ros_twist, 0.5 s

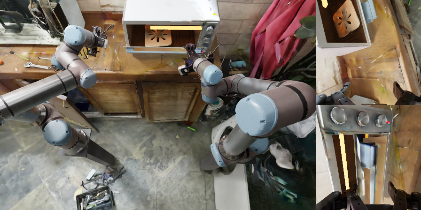R 482 -137 236, 79 36 -50, -53 -1 -85, 64. L 497 337 278, 58 1 -81, -79 22 -57, 88. Camera -221 -18 1122, 39 2 -92, 4 -100 0

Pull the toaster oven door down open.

right_twist: {linear: {x: -0.034, y: -0.001, z: -0.037}, angular: {x: 0.00, y: -0.03, z: -0.01}}
right_gripper: {position: 0.063}
left_twist: {linear: {x: 0.016, y: -0.036, z: -0.025}, angular: {x: -0.12, y: -0.01, z: 0.19}}
left_gripper: {position: 0.088}
